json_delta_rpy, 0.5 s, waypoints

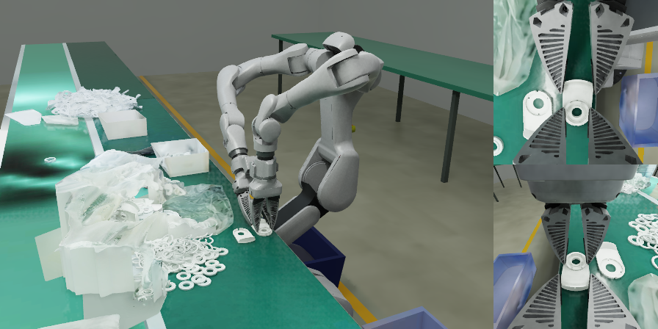R 370 180 22, 1 77 -64, 100 -1 0, 50. L 372 235 24, 0 0 -100, -100 0 0, 41. Camera 968 1682 810, -33 -88 -34, -94 35 0

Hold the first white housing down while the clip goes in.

{"right": {"position": {"x": 0.4, "y": -0.3, "z": -0.5}, "rotation": {"roll": -0.1, "pitch": 0.0, "yaw": -0.1}, "grip": 0.55}, "left": {"position": {"x": 0.0, "y": -0.1, "z": -0.9}, "rotation": {"roll": 0.1, "pitch": 0.0, "yaw": -0.1}, "grip": 0.43}}
